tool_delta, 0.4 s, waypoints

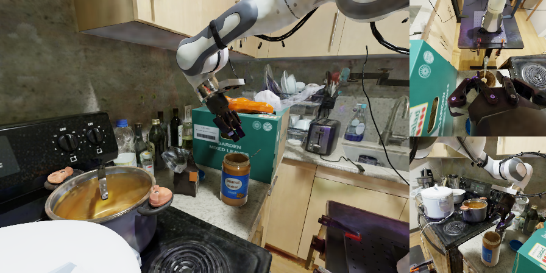R 123 199 610, 55 76 -34, -53 0 -85, 53. Camera 451, 1 31 95, 100 -2 0

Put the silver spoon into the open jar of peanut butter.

R501503502499500500499
